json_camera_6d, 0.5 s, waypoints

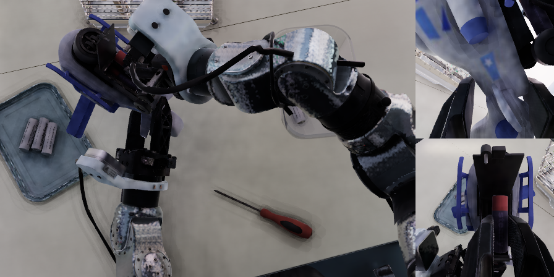R -84 -84 575, -75 -16 64, 50 -78 39, 13. L -73 -44 637, 11 -99 -1, 67 8 -74, 40. Camera 700, 0 -33 -94
{"right": {"position": [-0.084, -0.084, 0.575], "rotation": [-0.435, -0.610, -0.663, 0.498, -0.776, 0.387], "gripper": 0.013}, "left": {"position": [-0.073, -0.044, 0.637], "rotation": [-0.735, -0.077, -0.673, 0.669, 0.079, -0.739], "gripper": 0.040}}

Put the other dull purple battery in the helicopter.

{"right": {"position": [-0.091, -0.081, 0.589], "rotation": [-0.438, -0.613, -0.657, 0.497, -0.775, 0.391], "gripper": 0.000}, "left": {"position": [-0.073, -0.044, 0.637], "rotation": [-0.735, -0.077, -0.673, 0.668, 0.081, -0.739], "gripper": 0.000}}
